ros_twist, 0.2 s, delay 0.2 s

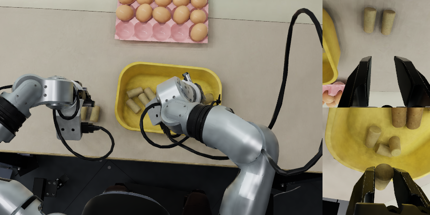R 315 -81 95, 18 -34 -92, 88 48 0, 21. L 287 183 96, 20 1 -98, -10 100 -1, 27. Camera 85 -27 904, 25 3 -97, 13 -99 0

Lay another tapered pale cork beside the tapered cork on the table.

right_twist: {linear: {x: -0.043, y: -0.120, z: 0.000}, angular: {x: 0.00, y: 0.01, z: 0.70}}
right_gripper: {position: 0.009}
left_twist: {linear: {x: 0.011, y: -0.041, z: 0.007}, angular: {x: -0.05, y: 0.06, z: 0.27}}
left_gripper: {position: 0.028}
